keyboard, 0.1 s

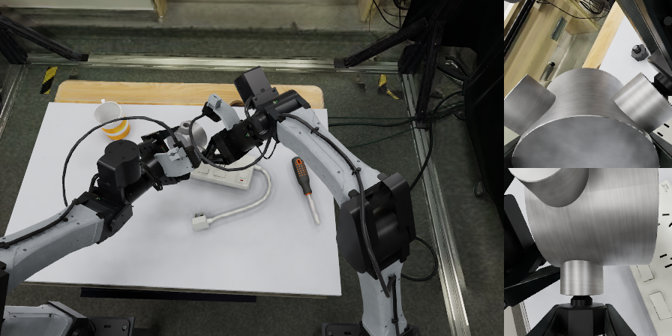R -83 678 352, -74 67 -10, 43 58 70, 27. L -148 680 383, 50 36 79, 44 68 -59, 72. Camera 832, 1 90 43, 100 -1 0

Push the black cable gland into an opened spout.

R> a2 w1 e1 x13 L> x17
